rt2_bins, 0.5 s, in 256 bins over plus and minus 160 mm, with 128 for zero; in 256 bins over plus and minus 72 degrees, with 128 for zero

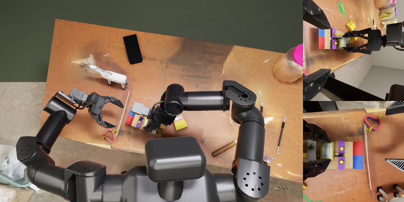R 318 61 68, 9 25 -96, 94 -34 0, 44. L 331 192 129, -30 -81 -50, -94 35 0, 99. Camera 13 58 1315, 32 -1 -95, -1 -100 1

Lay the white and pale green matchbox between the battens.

0 129 126 123 128 128 128 157 128 128 128 128 128 128 8
